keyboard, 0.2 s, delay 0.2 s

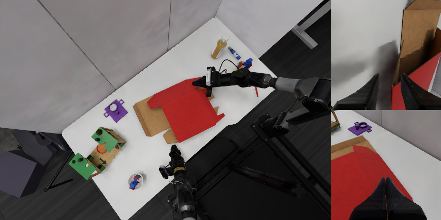R 152 777 289, -85 53 8, 9 0 100, 0. L 54 863 -35, -10 75 66, -33 -65 69, 31. Camera 948, 1 98 20, 100 -1 0

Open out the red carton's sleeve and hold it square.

L> a3 f10 w12 i1 q1 j1 x1
